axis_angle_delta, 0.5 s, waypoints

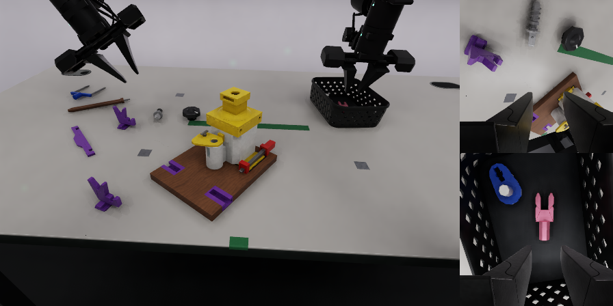R 480 -289 72, 13 0 -99, -8 -100 -1, 28. L 389 222 123, -12 -56 -82, 37 -79 49, 30. Camera -110 -2 301, 80 2 -60, 4 -100 2

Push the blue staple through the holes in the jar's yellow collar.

right position: 0.0 0.0 0.0; gripper: 2.7
left position: 6.5 13.8 -1.9; rotation: 0.52 -0.76 -0.39 34.1; gripper: 2.9
